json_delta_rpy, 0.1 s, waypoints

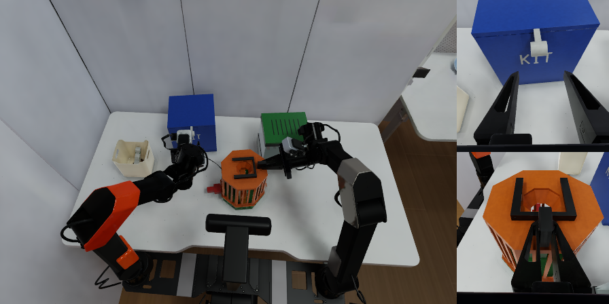R 297 -80 185, -14 96 -25, 99 15 1, 12. L 369 163 180, 92 5 -39, 5 -100 0, 47. Camera -150 5 933, 55 3 -84, 6 -100 0

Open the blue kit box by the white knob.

{"right": {"position": {"x": -0.4, "y": 1.5, "z": -4.6}, "rotation": {"roll": -0.7, "pitch": 0.2, "yaw": -0.3}, "grip": 0.00}, "left": {"position": {"x": 7.0, "y": -4.3, "z": 3.7}, "rotation": {"roll": -0.3, "pitch": -0.4, "yaw": 4.2}, "grip": 0.51}}
